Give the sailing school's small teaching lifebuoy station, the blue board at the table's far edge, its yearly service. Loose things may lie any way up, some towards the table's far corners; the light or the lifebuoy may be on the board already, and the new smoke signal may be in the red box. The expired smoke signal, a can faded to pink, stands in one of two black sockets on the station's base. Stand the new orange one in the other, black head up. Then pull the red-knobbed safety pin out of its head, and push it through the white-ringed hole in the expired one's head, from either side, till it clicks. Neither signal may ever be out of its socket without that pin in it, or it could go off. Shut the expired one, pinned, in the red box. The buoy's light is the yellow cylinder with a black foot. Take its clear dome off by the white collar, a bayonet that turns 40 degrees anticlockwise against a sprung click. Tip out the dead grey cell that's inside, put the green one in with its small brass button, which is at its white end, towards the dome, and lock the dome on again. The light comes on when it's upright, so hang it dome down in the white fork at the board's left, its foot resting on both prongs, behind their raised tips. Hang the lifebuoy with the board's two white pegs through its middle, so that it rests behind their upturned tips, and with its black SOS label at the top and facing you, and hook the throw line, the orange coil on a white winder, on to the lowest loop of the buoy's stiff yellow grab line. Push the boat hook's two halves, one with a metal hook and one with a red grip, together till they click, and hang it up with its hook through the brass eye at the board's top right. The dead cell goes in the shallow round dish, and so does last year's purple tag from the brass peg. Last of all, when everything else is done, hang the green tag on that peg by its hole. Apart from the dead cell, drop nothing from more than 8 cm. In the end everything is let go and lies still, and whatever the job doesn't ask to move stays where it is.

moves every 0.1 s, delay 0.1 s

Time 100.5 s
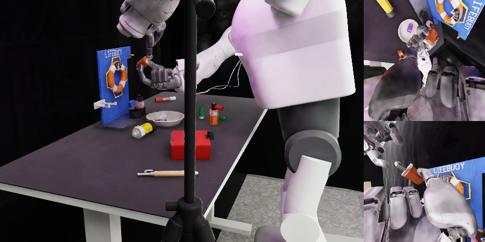C517 R463541557440426471516453587022e561521626 L472525546471578555515447583054e512466441

R488530508486508480490
R487534508485508479490
R487536508484508478490
R487535508483509478490
R487535508484509478490
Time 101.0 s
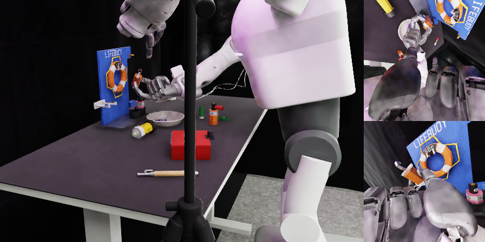C517 R456559561412453502516474595022e563528621 L472525546471578555515447583054e512467441

R487535509484509478490 Le500506497
R487534509484509477490 Le500506497
R489532508484509478490
R491530508484509480490
R491525507487507484490
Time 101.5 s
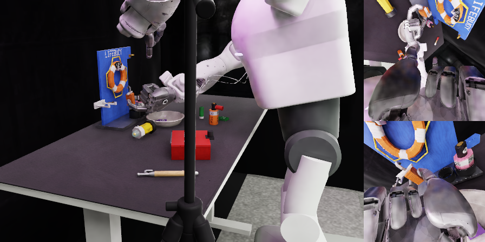C517 R450577566404498527527496596022e562532614 L472525546471578555515447583054e512468441

R490520506491506488490
R486510506495503494490
R483501505
R490498503
R498499500
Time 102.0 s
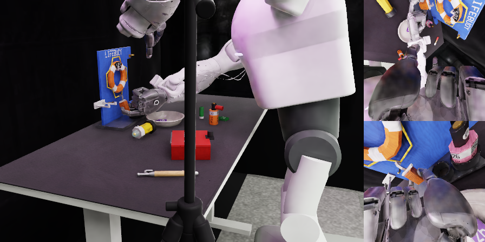C517 R443582569405510531531501595022e559533609 L472524546471578555515447583054e512468441

hold
hold
R499500501501501501490
R497500502
R497500502
R497499502501501501490
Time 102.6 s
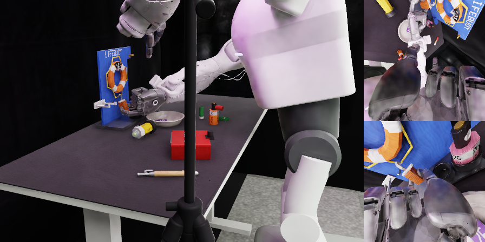C517 R443582570406510532532501595022e558533608 L472524546471578555515447583054e512468441

R498499501
R497499501
R496499502
R496499501
R496500502
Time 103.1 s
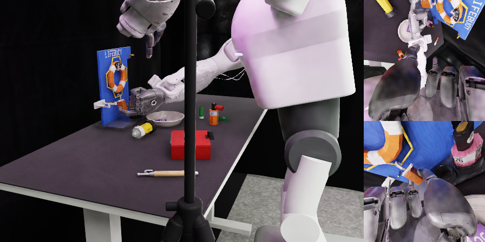C517 R441582570406509532533500595022e558532607 L472524546471578555515447583054e512468441

R497500501
R497499501
R496499501
R496499502
R497499501
